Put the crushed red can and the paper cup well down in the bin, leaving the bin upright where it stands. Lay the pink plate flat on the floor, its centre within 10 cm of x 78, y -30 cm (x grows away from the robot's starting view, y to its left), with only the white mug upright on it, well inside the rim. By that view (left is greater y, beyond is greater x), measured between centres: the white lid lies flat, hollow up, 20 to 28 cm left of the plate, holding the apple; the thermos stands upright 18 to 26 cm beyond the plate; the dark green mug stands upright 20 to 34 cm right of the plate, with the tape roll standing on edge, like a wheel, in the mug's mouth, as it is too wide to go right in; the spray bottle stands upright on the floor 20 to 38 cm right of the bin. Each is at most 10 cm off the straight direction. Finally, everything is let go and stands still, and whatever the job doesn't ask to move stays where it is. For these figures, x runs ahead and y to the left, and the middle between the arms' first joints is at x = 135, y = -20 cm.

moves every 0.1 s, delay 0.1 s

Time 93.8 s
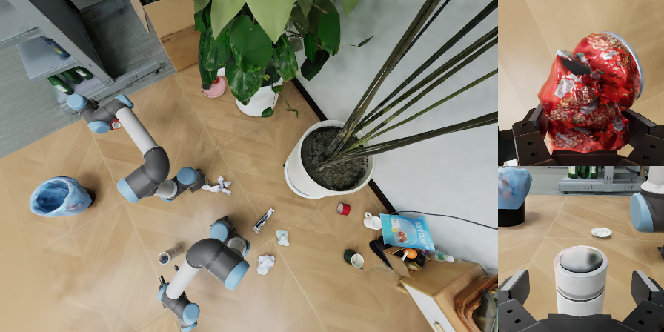C577 R383798167445525580582500557085 L288772379492599509558497581056

L399488454502484504490
L372489426502480505490
L402493438502484504490
L379495407502480505490
L408497424501485504490
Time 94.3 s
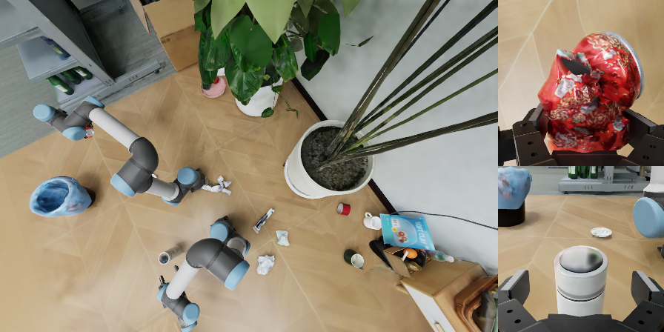C577 R383798167445525580582500557085 L254768362486599509542497591056

L391500393501481505490
L418501414501485503490
L405505383500482504490
L430505407500486503490
L422508379500483504490
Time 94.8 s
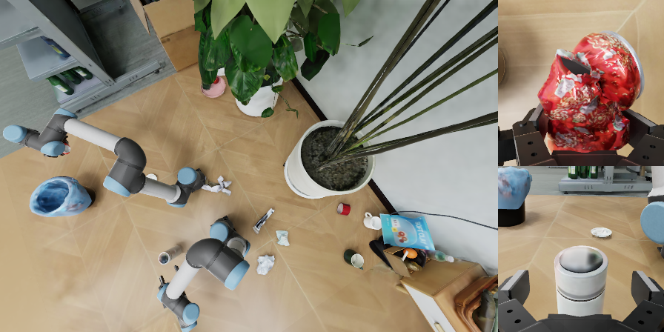C577 R383798167445525580582500557085 L225768333480598507526498597056

L443507406500487503490
L439510382500485504490
L456509409500489503490
L456512392499487504490
L460513386499487503490
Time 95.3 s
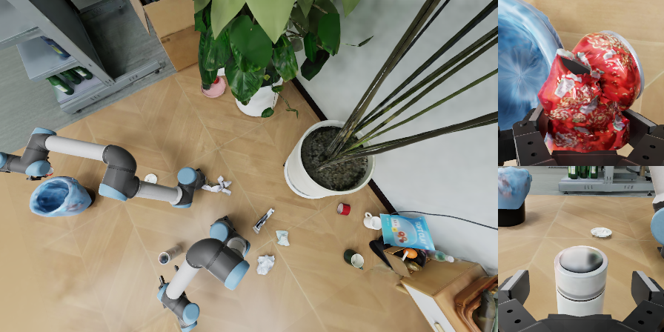C577 R383798167445525580582500557085 L207770303476597504512499599056

L465513388499488503490
L473512406499490503490
L483509434499493502490
L490506460500496501490
L495504478
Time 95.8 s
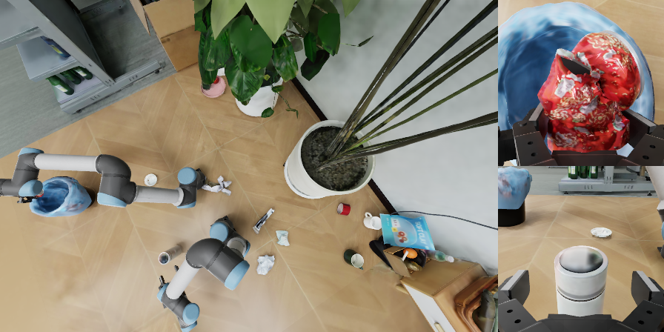C577 R383798167445525580582500557085 L199773276473596500501500600056

L498503489
L499503494
L500502497
L500502498
L500502499
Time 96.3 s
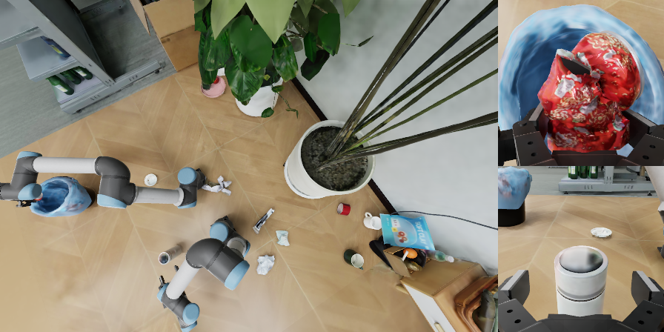C577 R383798167445525580582500557085 L198773273473596501501500600056

L500502499
L500502499
L500502499
L500502499
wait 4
L495539500500500496490
L492624500500500486490
L492622500500500486490
L495604500500500488490
L504650500500500483490
L506619500500500486490
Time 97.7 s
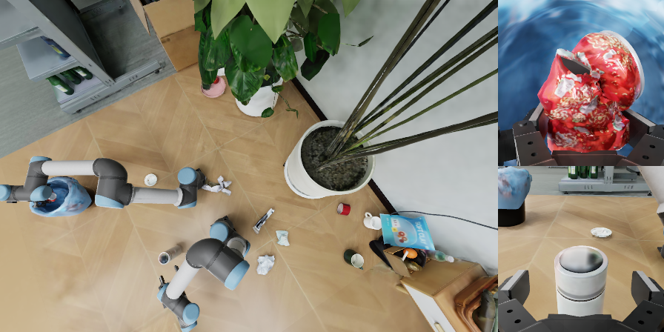C577 R383798167445525580582500557085 L196802273483599500500500600056

L512633500500500485490
L512597500500500489490
L509566500500500492490
L506538500500500496490
L504519500
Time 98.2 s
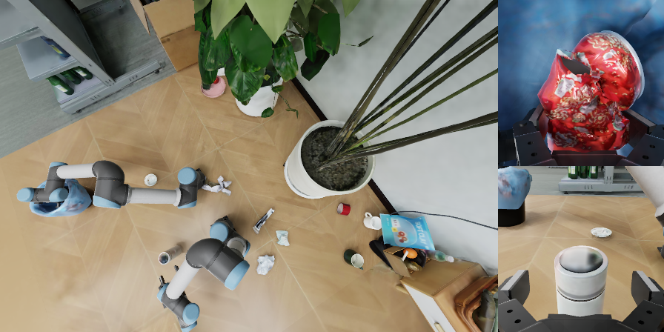C577 R383798167445525580582500557085 L199833273496600500500500600056

L502509500
L501504500
L501502500
hold
hold
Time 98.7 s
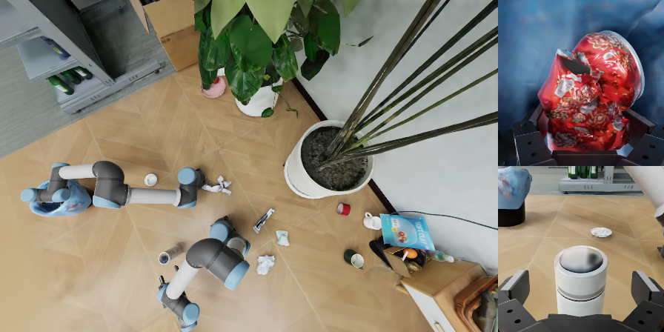C577 R383798167445525580582500557085 L199835273496600500500500600056

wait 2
L500500500500500500529
L500500500500500500529
L500500500500500500529
L500500500500500500529
L500500500500500500524
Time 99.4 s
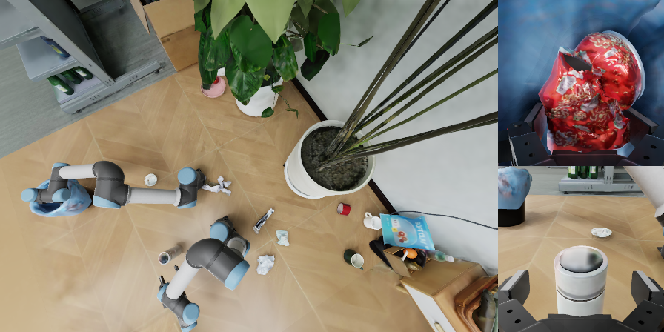C577 R383798167445525580582500557085 L199835273496600500500500600076

L500500500500500500509
hold
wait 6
L499478500
L499456500
L498434500
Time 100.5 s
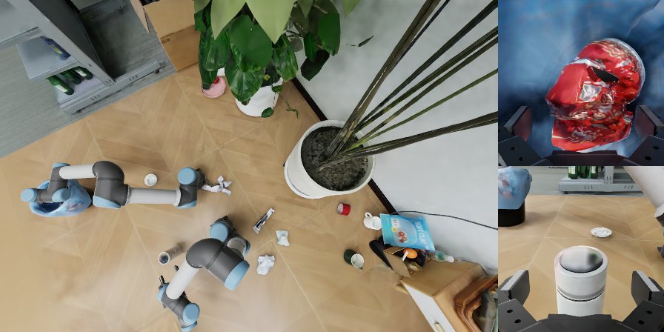C577 R383798167445525580582500557085 L199834273497600500500500600085

L498417500500500502500
L499408500500500504500
L499426500500500504500
L500424500500500505500
L501422500500500505500
